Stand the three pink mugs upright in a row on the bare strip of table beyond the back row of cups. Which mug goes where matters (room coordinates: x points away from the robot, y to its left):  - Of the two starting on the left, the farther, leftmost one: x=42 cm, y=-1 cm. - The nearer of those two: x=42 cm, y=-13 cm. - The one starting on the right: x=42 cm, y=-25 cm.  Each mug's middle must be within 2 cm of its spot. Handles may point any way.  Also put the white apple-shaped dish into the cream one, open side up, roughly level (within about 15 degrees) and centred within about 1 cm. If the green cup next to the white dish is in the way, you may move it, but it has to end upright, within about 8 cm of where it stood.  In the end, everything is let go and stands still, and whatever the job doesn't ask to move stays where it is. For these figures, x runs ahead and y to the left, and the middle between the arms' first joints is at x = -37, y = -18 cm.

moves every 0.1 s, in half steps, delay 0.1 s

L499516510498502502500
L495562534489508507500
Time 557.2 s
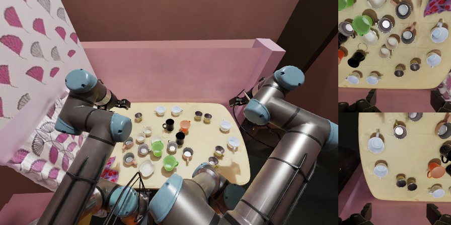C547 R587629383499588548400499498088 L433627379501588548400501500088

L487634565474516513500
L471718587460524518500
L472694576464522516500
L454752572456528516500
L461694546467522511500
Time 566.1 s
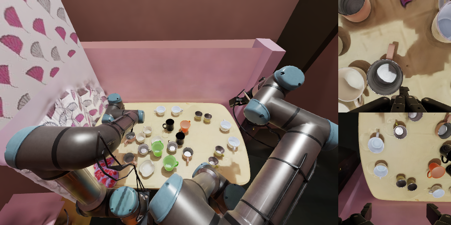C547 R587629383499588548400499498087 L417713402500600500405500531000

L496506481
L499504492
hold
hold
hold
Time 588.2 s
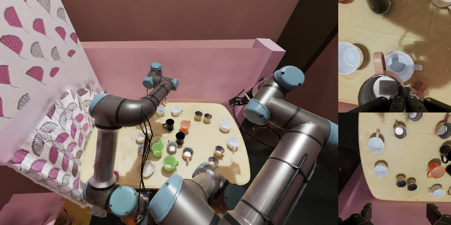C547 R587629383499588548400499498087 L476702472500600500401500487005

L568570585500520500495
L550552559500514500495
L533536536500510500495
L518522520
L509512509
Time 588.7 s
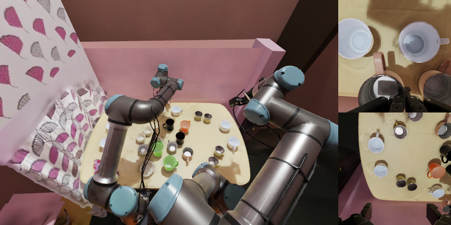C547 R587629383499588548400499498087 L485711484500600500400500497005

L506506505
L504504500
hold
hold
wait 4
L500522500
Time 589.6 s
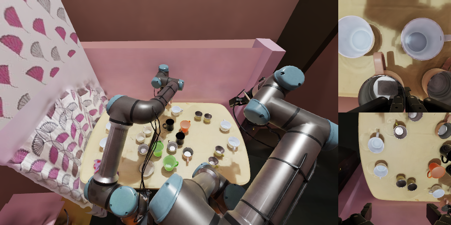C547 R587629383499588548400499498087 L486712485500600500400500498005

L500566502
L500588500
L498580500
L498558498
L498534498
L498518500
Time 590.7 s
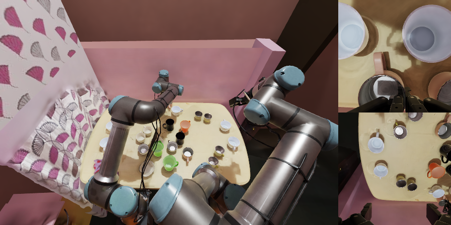C547 R587629383499588548400499498087 L486723485500600500400500498005

hold
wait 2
L502498500500500500514
L502500500500500500509
L502498500500500500522
L502496500500500500522
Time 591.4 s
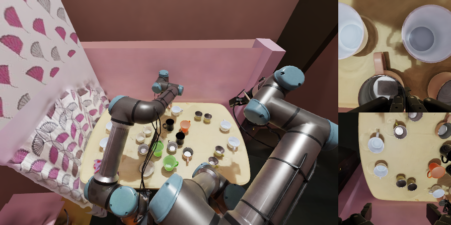C547 R587629383499588548400499498087 L486724485500600500400500498005

L502490500500500500517
L502486500500500500510
L502474500
L502464502
L502454502
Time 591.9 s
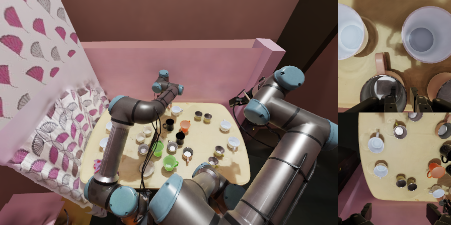C547 R587629383499588548400499498087 L486723485500600500400500498027

L502448502
L502444502
L500446502
L500456502
L500468502
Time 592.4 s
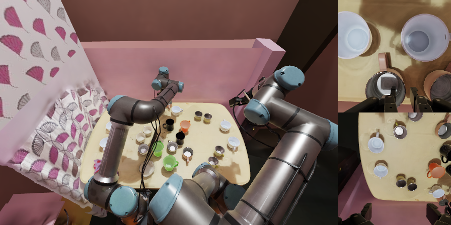C547 R587629383499588548400499498087 L486716485500600499400500498027

L500480502
L500486502
L502490502
L500492500
L500496500
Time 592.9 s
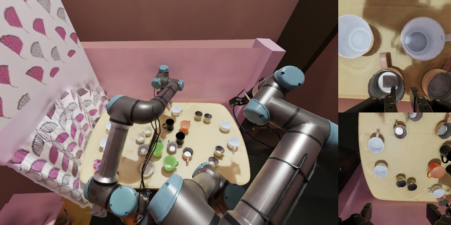C547 R587629383499588548400499498087 L486713485500600500400500498027

hold
hold
hold
L500504500
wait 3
L500502496
L499500486496508500500
L497498470494516499500
L493496447490528499500
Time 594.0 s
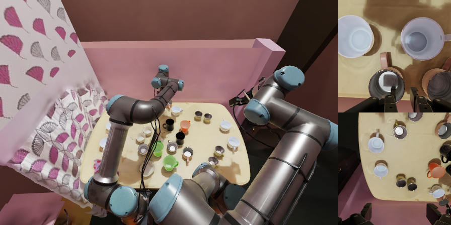C547 R587629383499588548400499498087 L486713485500600500400500499027

L490488427486538497500
L488484404483550494500
L484482384479560492500
L482480363477568488500
L478478347475574485500
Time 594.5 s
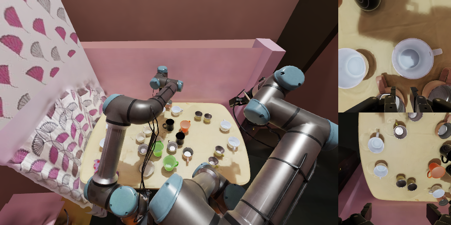C547 R587629383499588548400499498087 L485712475501600493401502516027

L475478333474578481500
L472476322472582477500
L471476314473584473500
L470476308473584471500
L470476306473582467500
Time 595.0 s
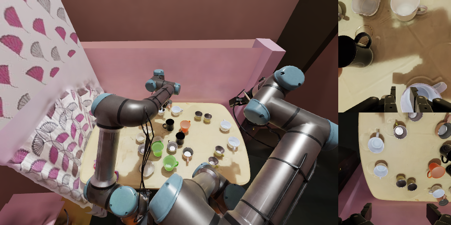C547 R587629383499588548400499498087 L481709449505597477419517556027

L470478308473580467500
L471478312475576465500
L472480322477570465500
L473482334479562466500
L475486351483554468500
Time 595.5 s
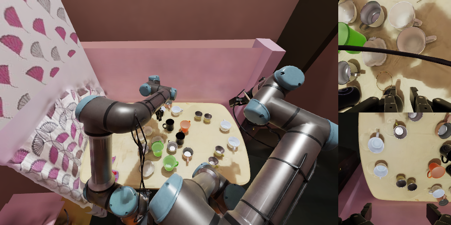C547 R587629383499588548400499498087 L476706421508592461452538579027

L479488371485546470500
L483490396488536477500
L488492424492526483500
L491494451495518489500
L495496471497510494500
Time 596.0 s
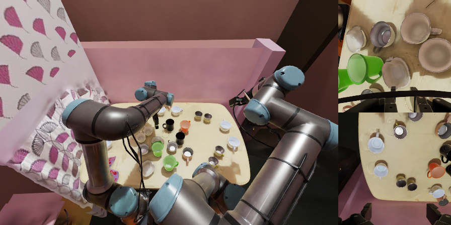C547 R587629383499588548400499498087 L474704404511587453475549584027

L497498486498506496500
L499498492
L500498496
hold
hold
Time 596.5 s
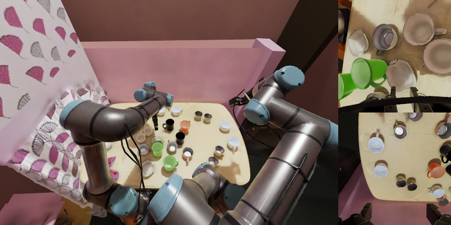C547 R587629383499588548400499498087 L473704400511586451481550584027

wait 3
L500512500
L500524500
L500536500
L500546500
L498550500
L498552500
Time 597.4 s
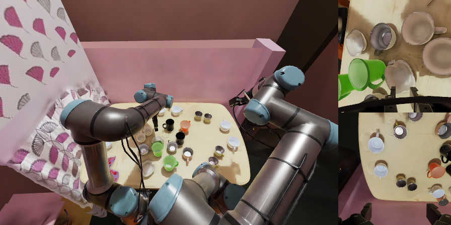C547 R587629383499588548400499498087 L473707400511586451481550584027

L498544500
L500546500
L500546500
L500548500
L500550500
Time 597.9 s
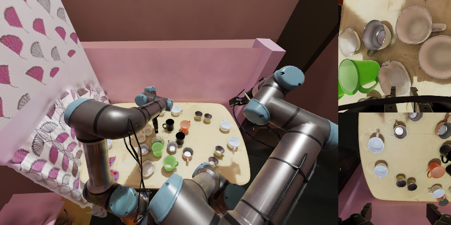C547 R587629383499588548400499498087 L473713400511586451481550584027

L500552500
L500554500
L500546500
L500542496
L501540490
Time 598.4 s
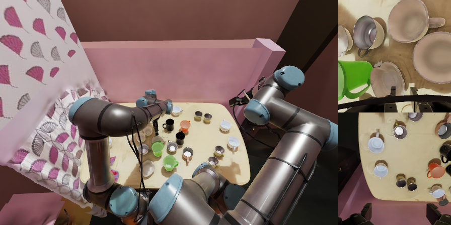C547 R587629383499588548400499498087 L473720400511586451481550584027

L503534488500498500487
L503526490500498500487
L503520492500498500473
L503514494500500500473
L502508496500500500481
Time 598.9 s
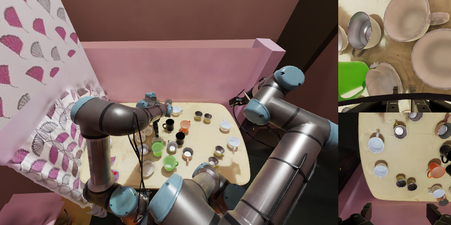C547 R587629383499588548400499498087 L473724399512587451480550584019

L500504498500500500486
L501500510500500502494
L500496522500500502495
L501492532500500502495
L500490540
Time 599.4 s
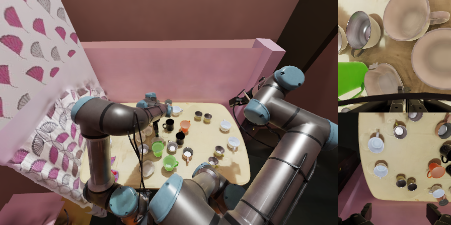C547 R587629383499588548400499498087 L473725399512587451480550584005

L500482540
L498476540
L498472538
L498472534
L500468524
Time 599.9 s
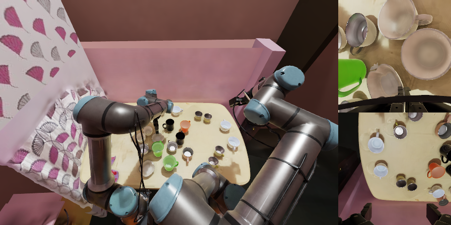C547 R587629383499588548400499498087 L473722404511587451480550584005

L500462516
L499458510
L499454506
L499450506
L500462504
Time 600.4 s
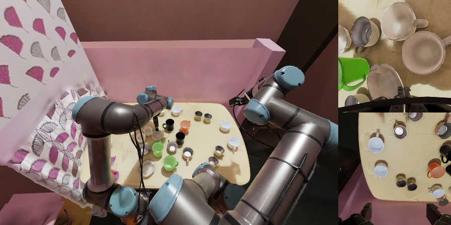C547 R587629383499588548400499498087 L473716407511586451480550584005

L500460504
L500460502
L500456502
L500452502
L502450502
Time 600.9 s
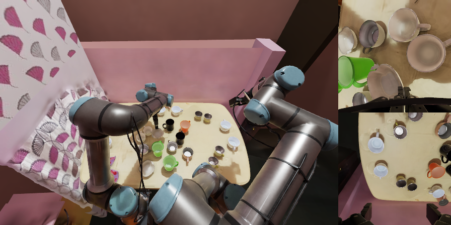C547 R587629383499588548400499498087 L473710407511586451480550584004

L502462504
L502472504
L502484504
L500492502
L500496502
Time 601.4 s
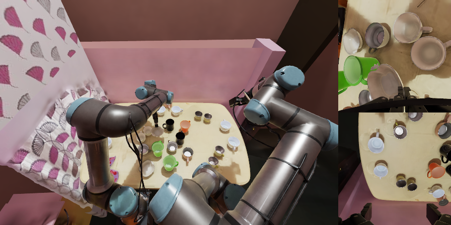C547 R587629383499588548400499498087 L473705407511586451480550584004

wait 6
L497496494500496500496
L488484479502488500496
L473466451504474502496
L456450417506460505496
L442438381508444505496
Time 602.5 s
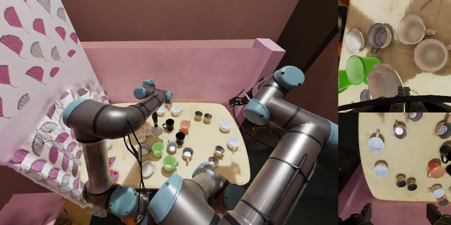C547 R587629383499588548400499498087 L472703405513587453476549584004

L429434348508430505496
L422438319508418505496
L422452297506410505496
L426472285506404503496
L434494280504404500496
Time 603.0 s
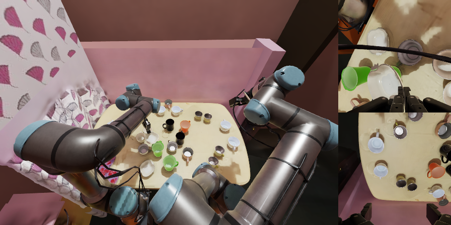C547 R587629383499588548400499498087 L461693383526590464446545571004

L444516287502406498496
L454534302500414496496
L466544328498424496496
L476548359498436496496
L485542396496452496496
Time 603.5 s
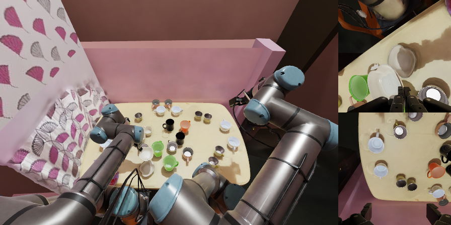C547 R587629383499588548400499498087 L453694352539590481420544540004

L491530433498470498496
L496520461498482498496
L498512480498492498496
L499508490
L501504494
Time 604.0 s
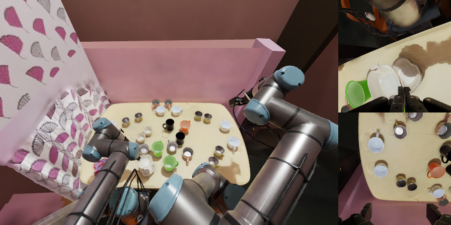C547 R587629383499588548400499498087 L452698342543589487415545527004

L500504496
hold
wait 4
L500514504
L501548508
L501592510
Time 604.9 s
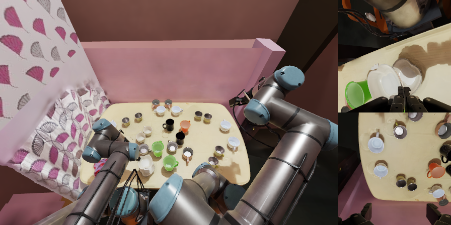C547 R587629383499588548400499498087 L452699342544589486415546526004

L501628506
L500640498
L499622492
L499586490
L499552492
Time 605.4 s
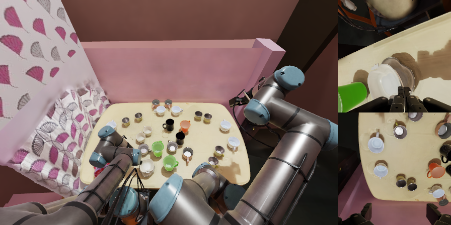C547 R587629383499588548400499498087 L452714343544589486415546526004

L501528494
L500514498
L500506498
hold
hold
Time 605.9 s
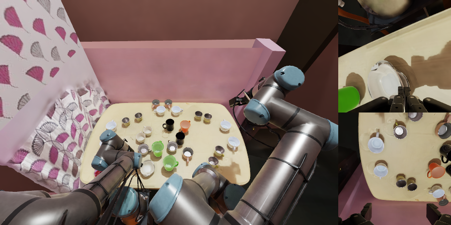C547 R587629383499588548400499498087 L452721341544589486415546526004

L500496500
L500494500
L500494500
L500494500
L500496502
L500496504
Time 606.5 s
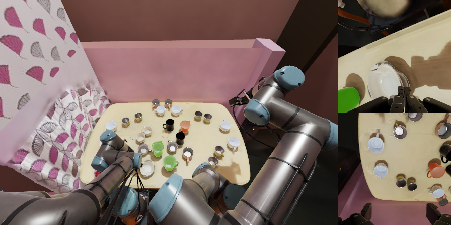C547 R587629383499588548400499498087 L452721341544589486415546526004

L500498504
hold
hold
hold
hold
L500502500500500500514
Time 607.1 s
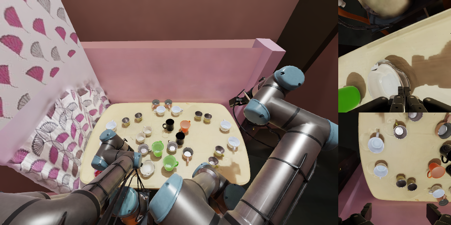C547 R587629383499588548400499498087 L452721342544589486415546526004

L500502500500500500510
L500500498500500500519
L500498498500500500519
L500494498500500500514
L500488498500500500507
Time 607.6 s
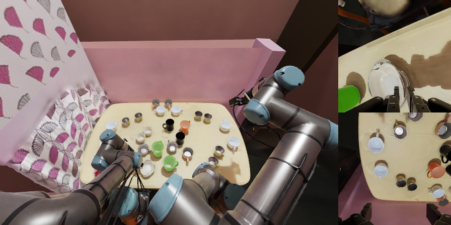C547 R587629383499588548400499498087 L452721342544589487415546526016

L496478500
L492468503
L487460505
L485456507
L483454506
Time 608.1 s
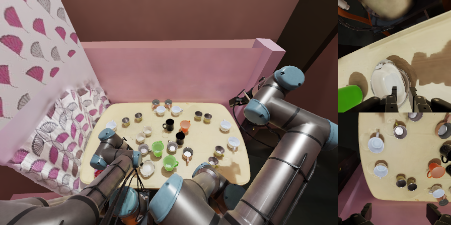C547 R587629383499588548400499498087 L451718342544589487415546526023

L485462505
L490462503500500500540
L494462501500500500540
L496470502500500502540
L498478502500500502540
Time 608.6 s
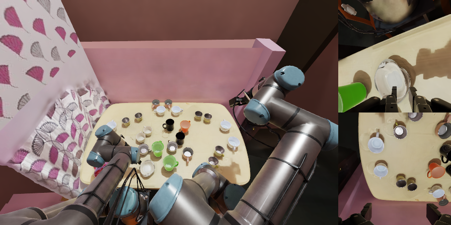C547 R587629383499588548400499498087 L449712342544589486415546526023

L498486502500500500540
L500492500500500500540
L500496500500500500526
L500496500500500500524
L500498500500500500520
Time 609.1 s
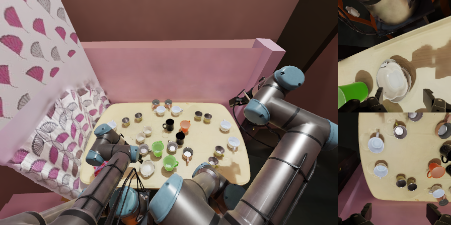C547 R587629383499588548400499498087 L449710342544589486415546526074

L500500500500500500508
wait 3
L498490504
L489462507
L477422512
L465380510
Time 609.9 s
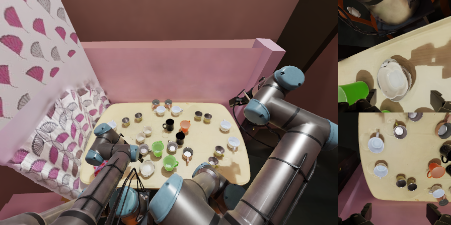C547 R587629383499588548400499498087 L448708343544589486415546526087

L457352504
L456346493
L463368488
L473406487
L485442490
